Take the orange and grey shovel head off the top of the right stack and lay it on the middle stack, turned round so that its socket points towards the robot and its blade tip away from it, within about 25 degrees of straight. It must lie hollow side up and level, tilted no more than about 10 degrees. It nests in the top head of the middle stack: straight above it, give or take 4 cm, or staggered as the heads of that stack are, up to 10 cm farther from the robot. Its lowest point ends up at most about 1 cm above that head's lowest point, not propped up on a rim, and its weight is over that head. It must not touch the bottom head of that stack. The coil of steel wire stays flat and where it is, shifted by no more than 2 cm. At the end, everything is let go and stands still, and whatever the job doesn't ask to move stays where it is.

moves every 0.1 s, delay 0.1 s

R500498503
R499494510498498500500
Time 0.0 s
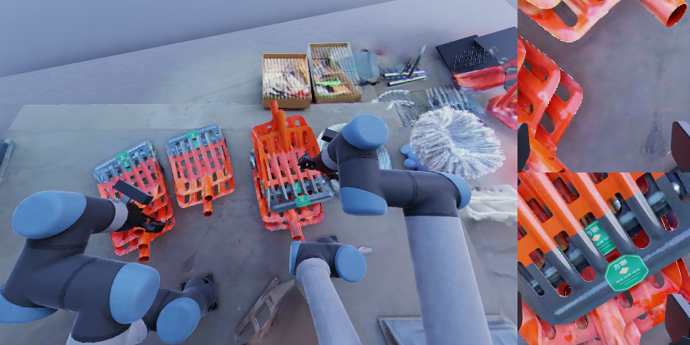C573 R546652291496600501592504462085 L409649254500600502589501454085

R498488523496495499500
R497482538494492499500
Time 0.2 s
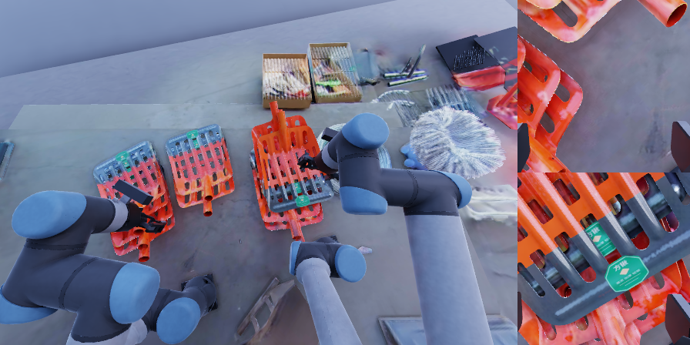C573 R546651292496600501593504462085 L409649254500600502589501454085

R495478554491488498500
R492477570489485498500
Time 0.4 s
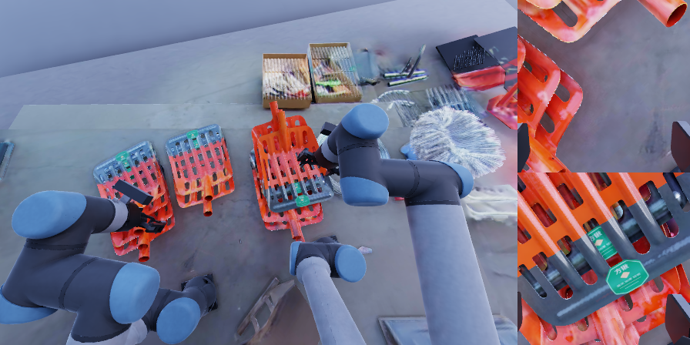C573 R546649296496600498594503465085 L409649254500600502589501454085

R488480585487482498500
R484487598485480497500
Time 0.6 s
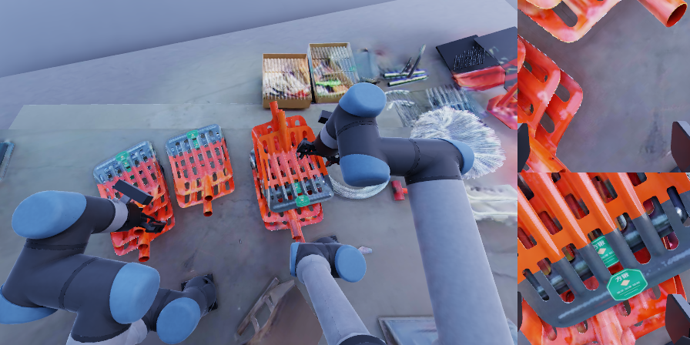C573 R546646304497600494595501470085 L409649254500600502589501454085

R479498607484478497500
R474511612483477497500
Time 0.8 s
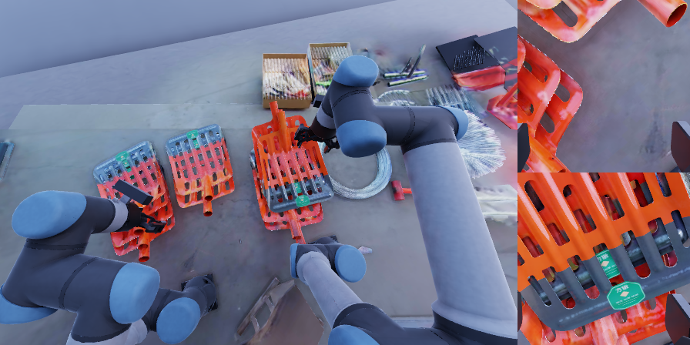C573 R544643316499599488598498478085 L409649254500600502589501454085

R469525613482476498500
R465538610482476498500
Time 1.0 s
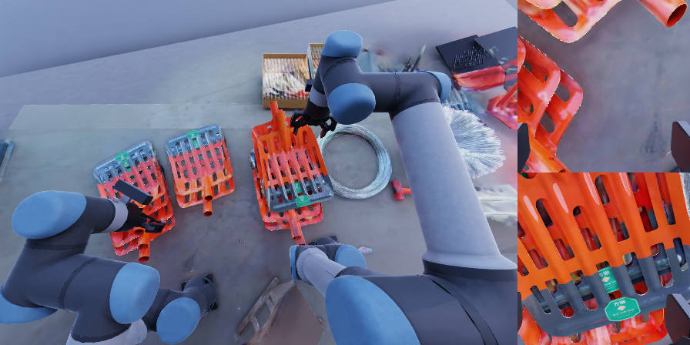C573 R541644329502598482599496488085 L409649254500600502589501454085

R463550603482477498500
R462558592483478498500
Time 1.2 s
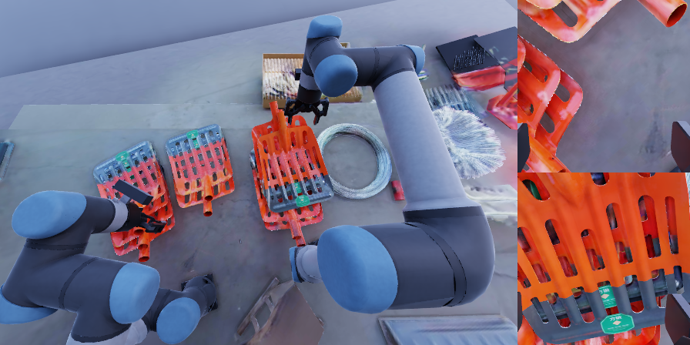C573 R538647343505597475600495498085 L409649254500600502589501454085

R463562579485480499500
R466561565487483499500
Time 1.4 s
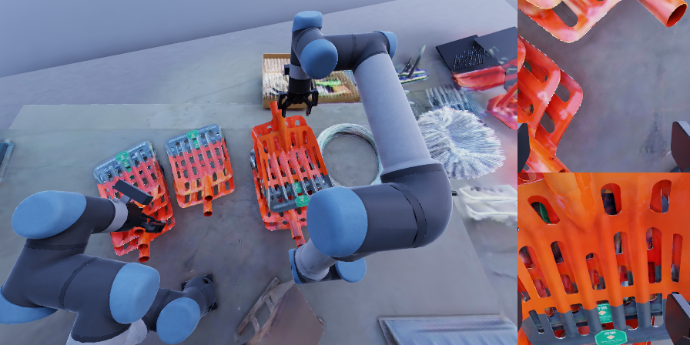C573 R533653355508595469600494507085 L409649254500600502589501454085

R472554549489486499500
R479542534492490499500
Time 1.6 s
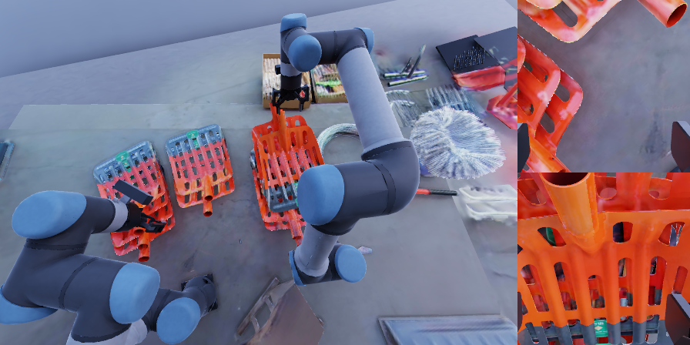C573 R529660363511593464599495515085 L409649254500600502589501454085

R486529521494493499500
R491518511496496500500
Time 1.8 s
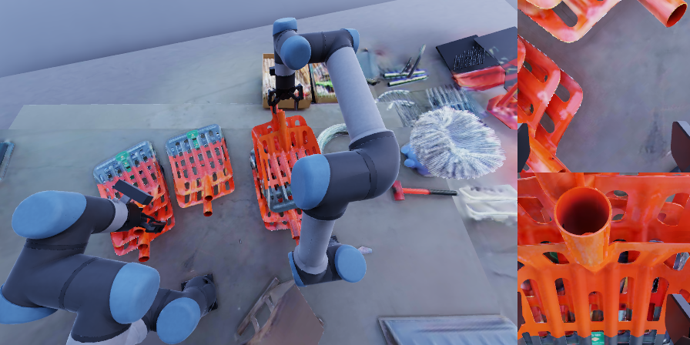C573 R527666368513591461598495520085 L409649254500600502589501454085

R495510505498498500500
R497506501
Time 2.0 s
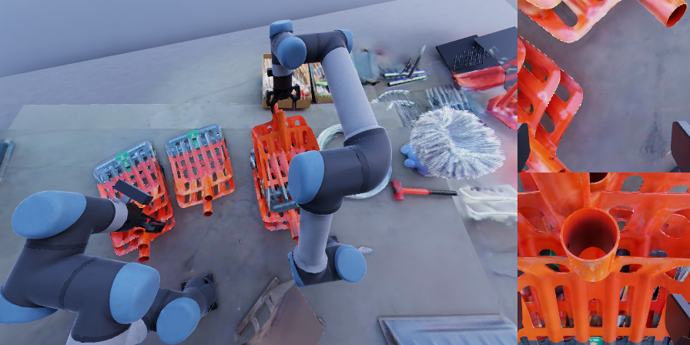C573 R526668370514591460597495522085 L409649254500600502589501454085

R498503500
R498502499
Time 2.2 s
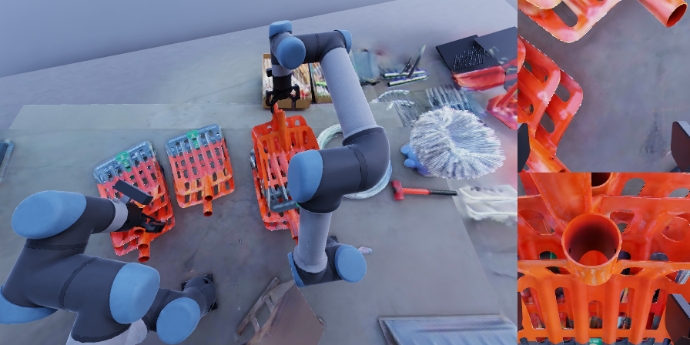C573 R525669370514591460597495522085 L409649254500600502589501454085

R499502499
hold
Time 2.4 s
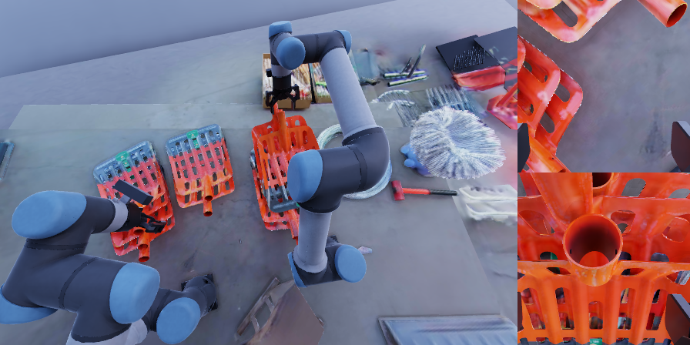C573 R525669370514591460597495522085 L409649254500600502589501454085

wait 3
R501512498
R504537492
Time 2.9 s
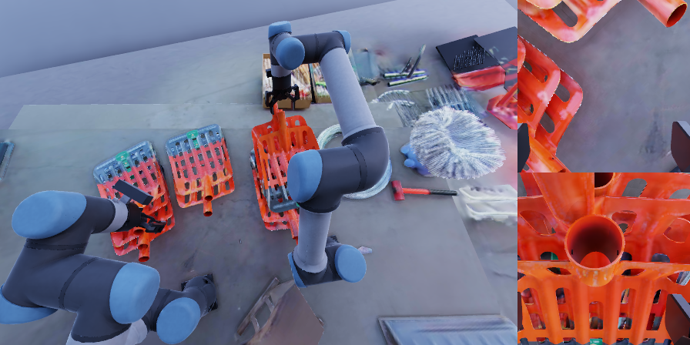C573 R525669370514590460597495522085 L409649254500600502589501454085

R507561484
R508566480
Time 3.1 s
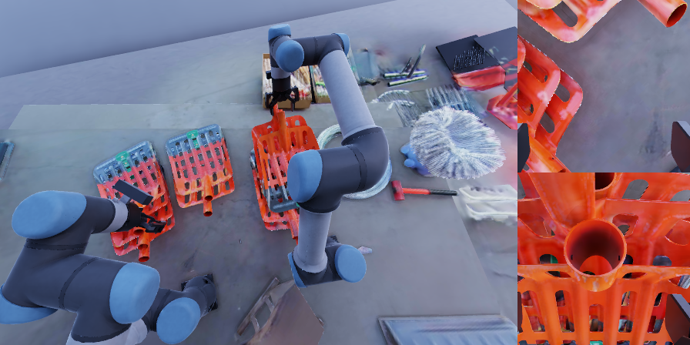C573 R525673370514590459597495523085 L409649254500600502589501454085

R507552483
R506533488
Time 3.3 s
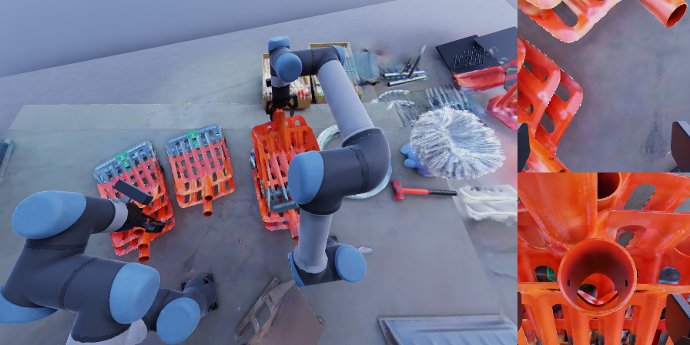C573 R526681367514590459597495523085 L409649254500600502589501454085

R505517493
R504506497
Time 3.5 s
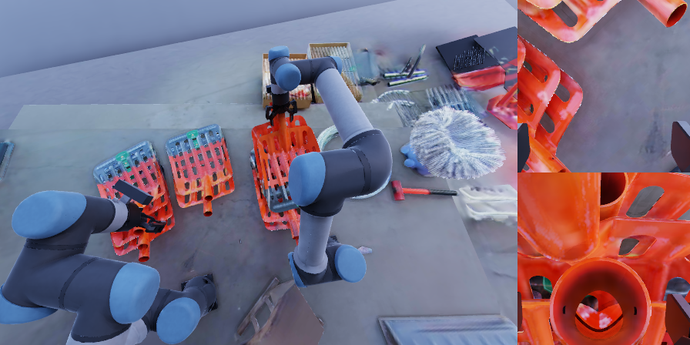C573 R526687366514590459597495523085 L409649254500600502589501454085

R503501499
R503499500
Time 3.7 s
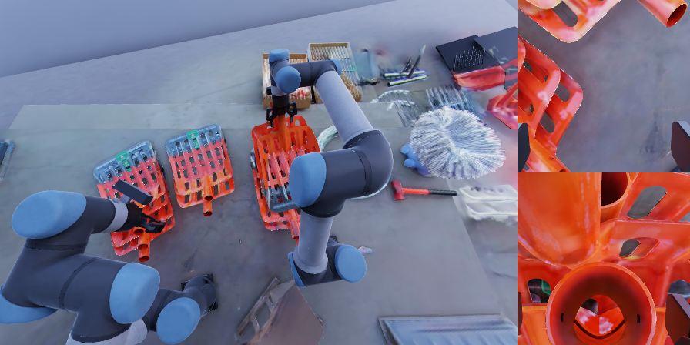C573 R526688365514590459597495523085 L409649254500600502589501454085

R502498501
R502498501
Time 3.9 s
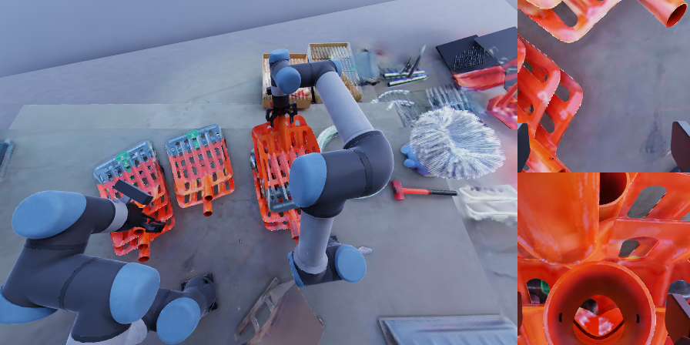C573 R526688365514590460597495523085 L409649254500600502589501454085

R502498501
R501498501
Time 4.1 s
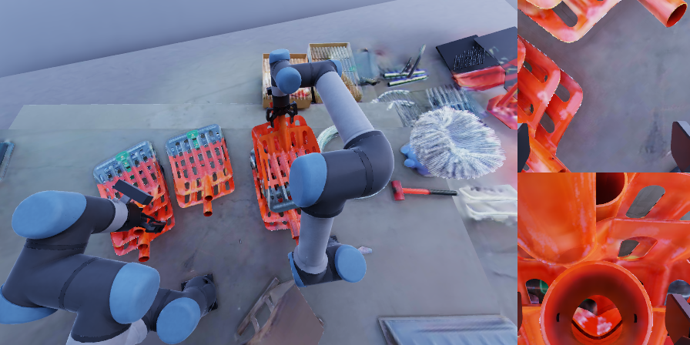C573 R527688365514590460597495523085 L409649254500600502589501454085

R501498501
hold
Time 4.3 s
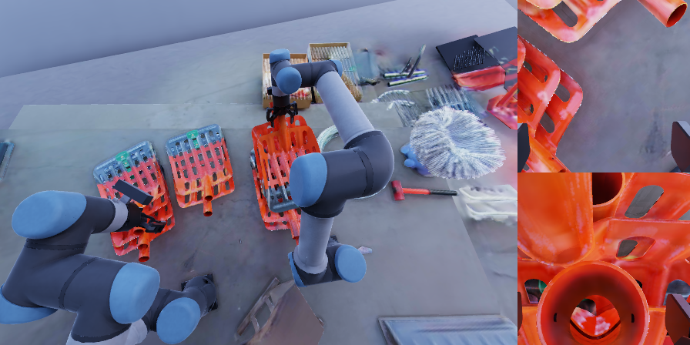C573 R527688365514590460597495522085 L409649254500600502589501454085

hold
hold
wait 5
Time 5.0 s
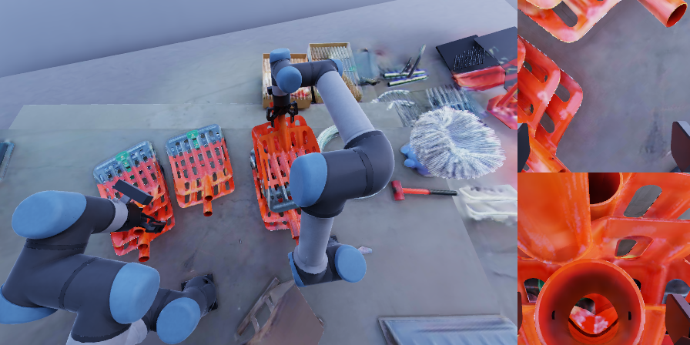C573 R527688365514590460597495522085 L409649254500600502589501454085

hold
R499500499500500500460
R499500499500500500460
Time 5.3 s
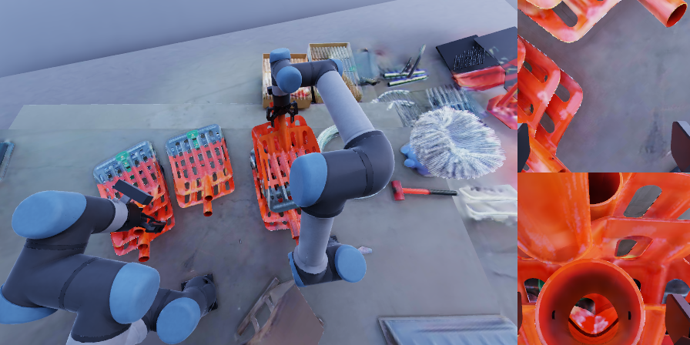C573 R527688365514590460597495522085 L409649254500600502589501454085

R499500499500500500460
R499501499
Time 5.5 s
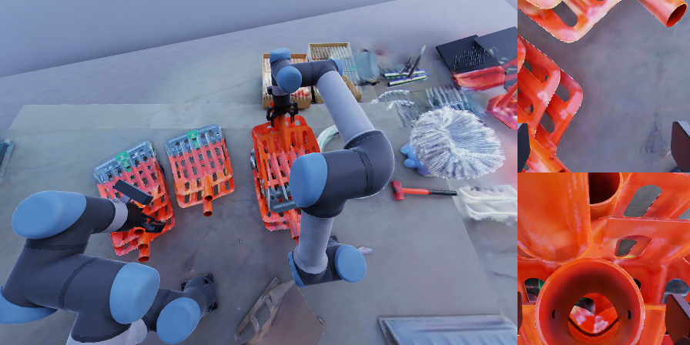C573 R527687365514590460597495522078 L409649254500600502589501454085

R499501499500500500460
R499501500500500500460
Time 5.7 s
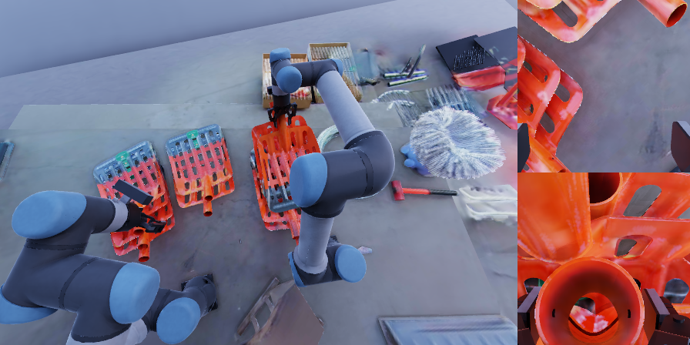C573 R527687365514591460597495522051 L409649254500600502589501454085

R499501499500500500460
R500501499499500500460
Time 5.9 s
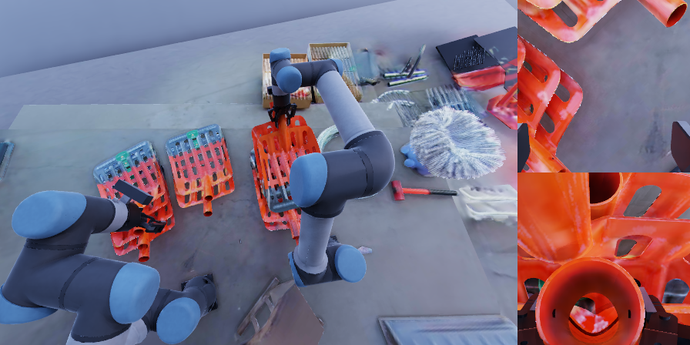C573 R527687365514591460597495522040 L409649254500600502589501454085

R500501499499500500466
R500501499499500500474
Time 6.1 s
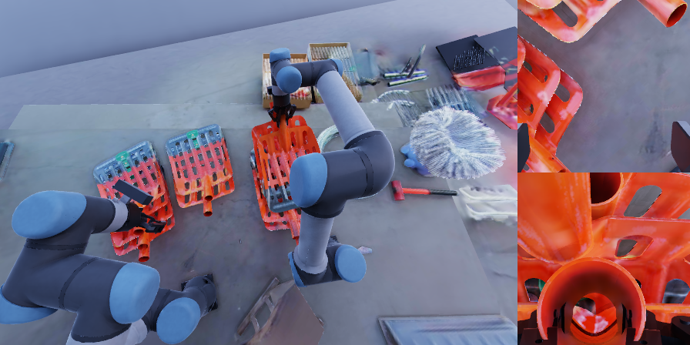C573 R527687365514591460597495522027 L409649254500600502589501454085

R500501500499500500474
R500501500500500500474
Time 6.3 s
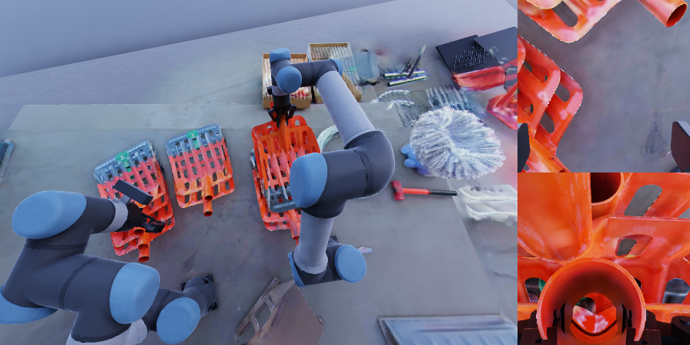C573 R527687365514590460597495522027 L409649254500600502589501454085

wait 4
R500495500
R500489500
R500483500
R500480501
R500476501
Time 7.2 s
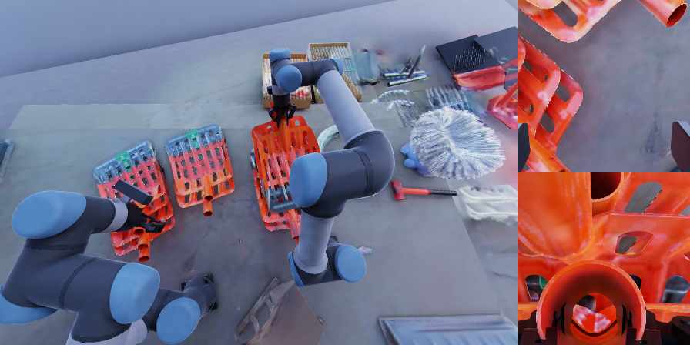C573 R527686365514590459597495522027 L409649254500600502589501454085

R500473501
R500471501
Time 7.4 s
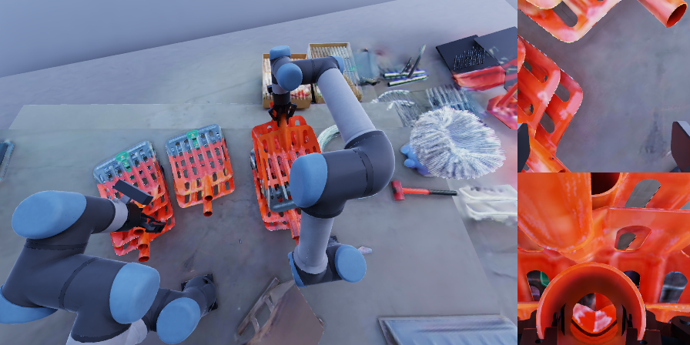C573 R527684365514590459597495522027 L409649254500600502589501454085

R500469500
R500468500
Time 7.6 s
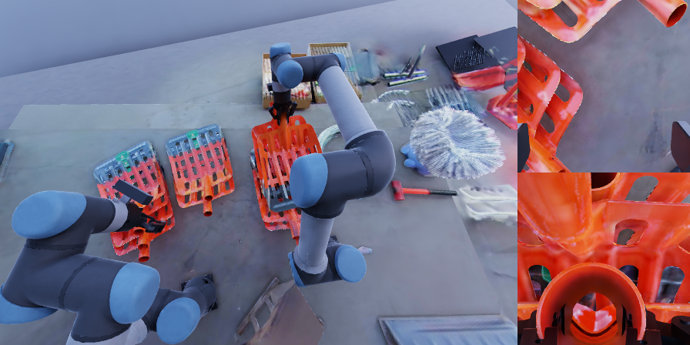C573 R527682365514590459597495522027 L409649254500600502589501454085

R500468500
R500468499
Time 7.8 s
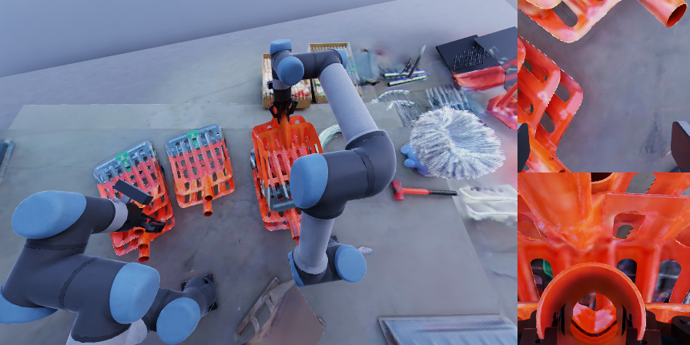C573 R527679365514590459597495522027 L409649254500600502589501454085

R500468499
R500474499
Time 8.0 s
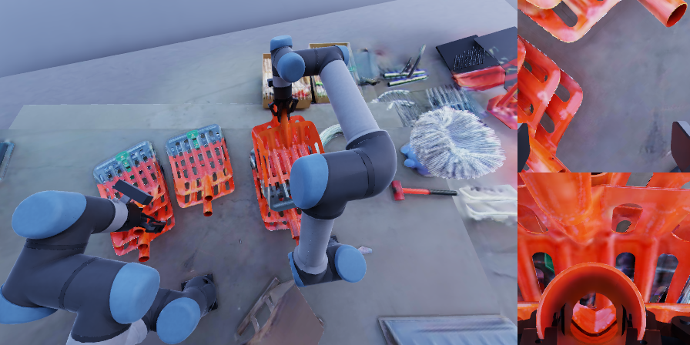C573 R527676365514590459597495522027 L409649254500600502589501454085

R501480499
R501485499
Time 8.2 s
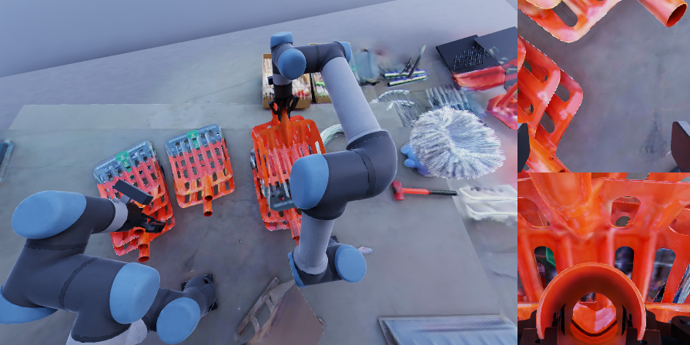C573 R527673365514590459597495522027 L409649254500600502589501454085

R501489499
R501491499
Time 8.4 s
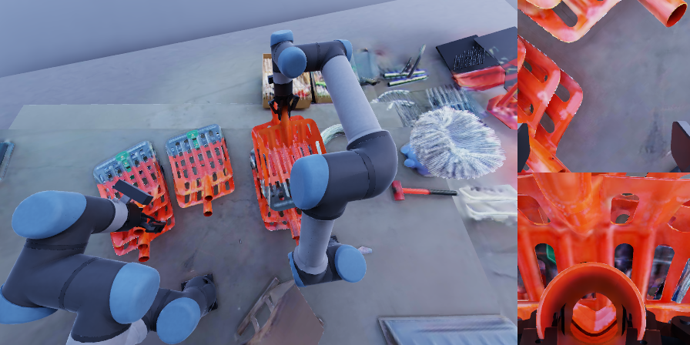C573 R527672365514590459597495522027 L409649254500600502589501454085

R501492499
R500493500
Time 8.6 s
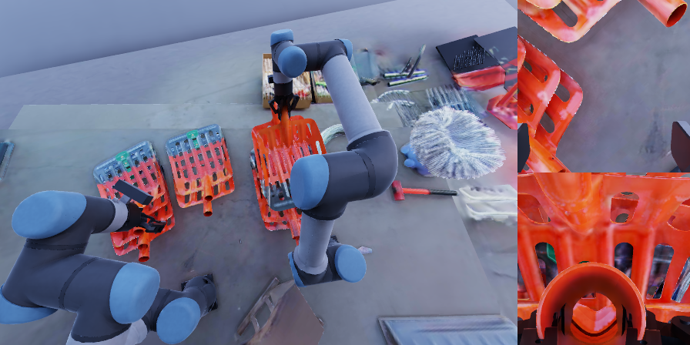C573 R527672365514590459597495522027 L409649254500600502589501454085

R500495500
R500497500
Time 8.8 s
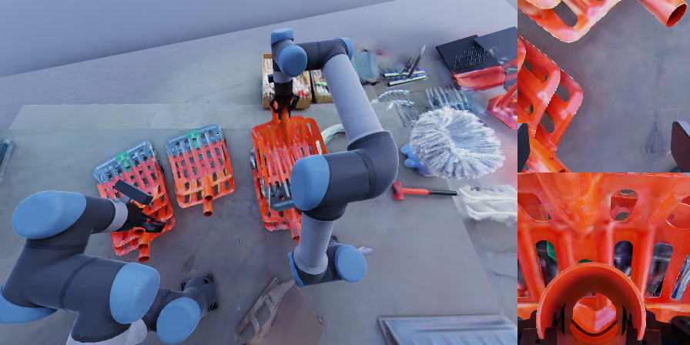C573 R527671365514590460597495522027 L409649254500600502589501454085

hold
hold
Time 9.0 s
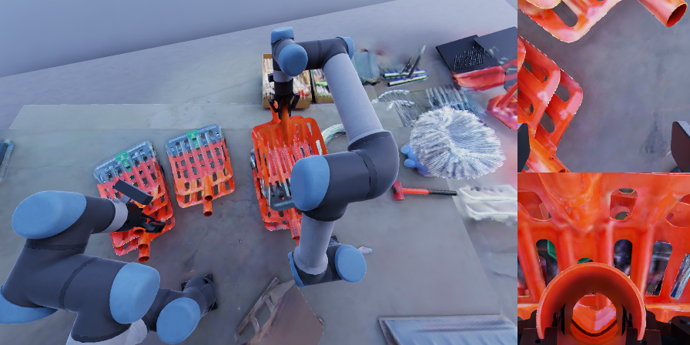C573 R527670365514591460597495522027 L409649254500600502589501454085

hold
hold
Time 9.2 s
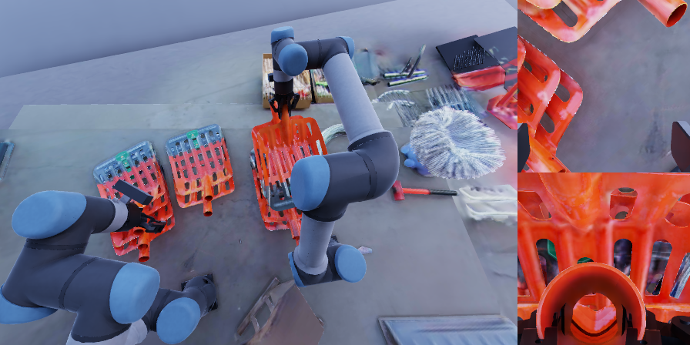C573 R527670365514591460597495522027 L409649254500600502589501454085

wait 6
R498496498499502500490 L496497499
R495491496499504500490 L493494498
R493488495499506500490 L491493497
R490485494499508501490 L490491497
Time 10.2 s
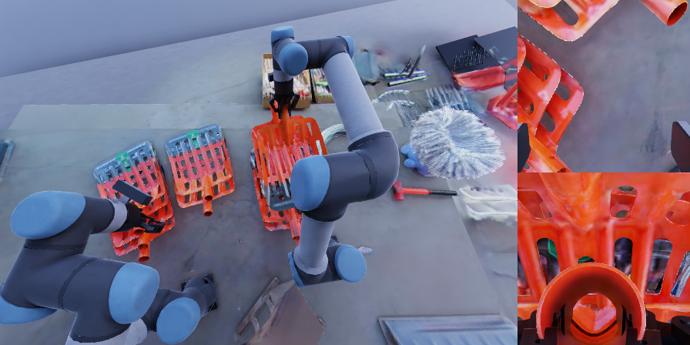C573 R527669365513590459598495521027 L408649254500600502589501454085

R488483493499510501490 L490491498
R486481492499511501490 L490491498
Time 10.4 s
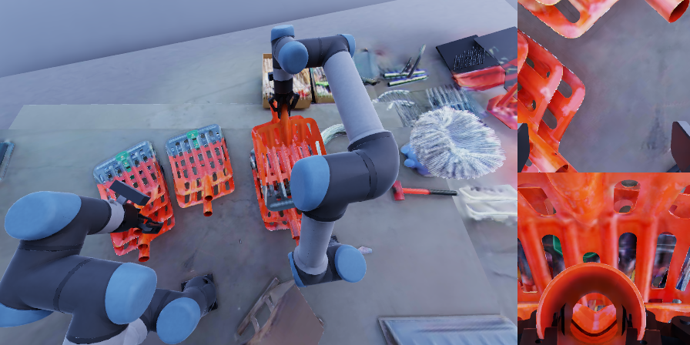C573 R526668364512590459598495518027 L407648253499600502589501454085

R485480492499512501490 L490491498
R487481493500510501490 L491492499
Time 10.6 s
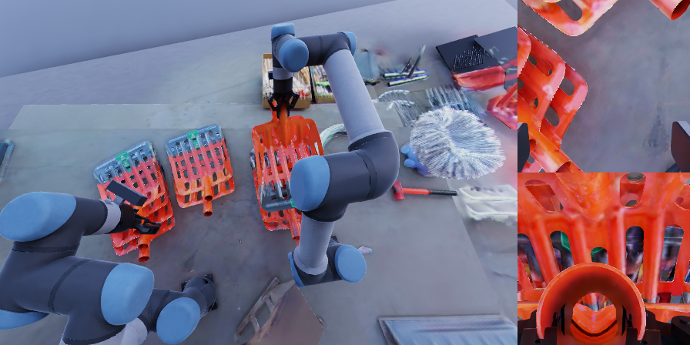C573 R524666363510590457599496514027 L406647253499600502589501454085

R485483492500512501490 L491491499
R484485491500513501490 L491491499
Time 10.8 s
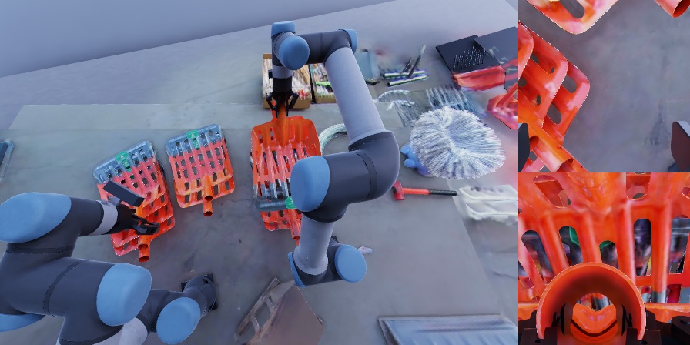C573 R522664362508590457600496509027 L405646253499600502589501454085

R482486489499515501490 L490490498
R482487489499515501490 L491491498
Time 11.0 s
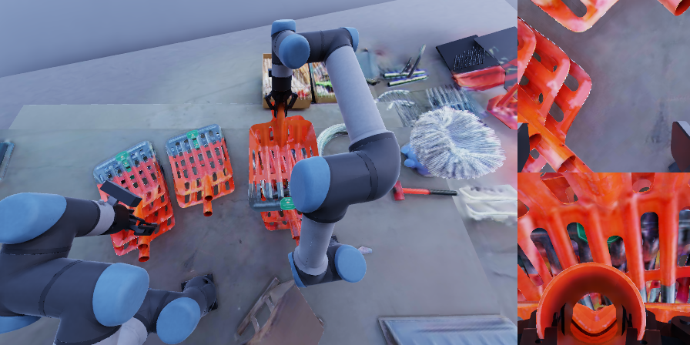C573 R521663361505590456600496504027 L404646252499600502589501454085

R481489488499516501490 L490491498
R480492488499516501490 L489490498
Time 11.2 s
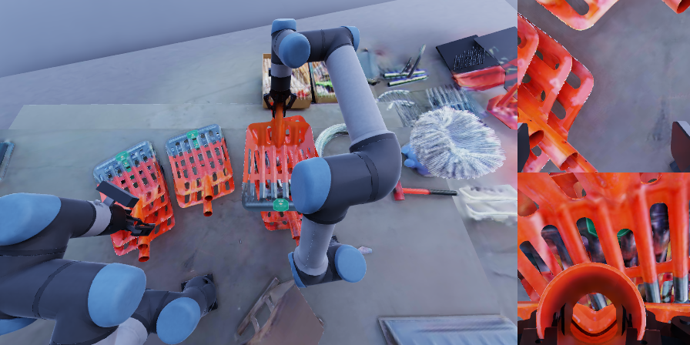C573 R519662360502590456600496498027 L403645252499600502589501454085

R479494487499517501490 L489490498
R481495488499515501490 L490491499
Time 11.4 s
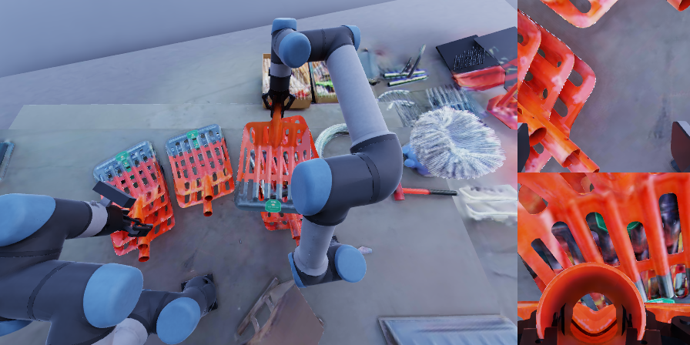C573 R516661359499589455600497491027 L401644252499600502589501454085

R481496488499515501490 L493493499
R480497488499516501490 L495495500
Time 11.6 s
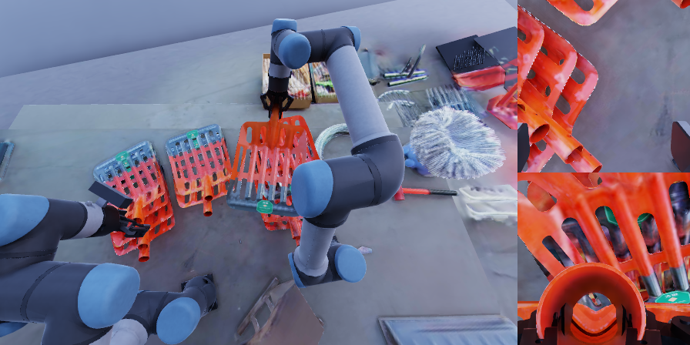C573 R514660357496589455599497484027 L400643251499600502589501454085

R479498487499517501490 L497497500
R482498489500515501490 L498497501
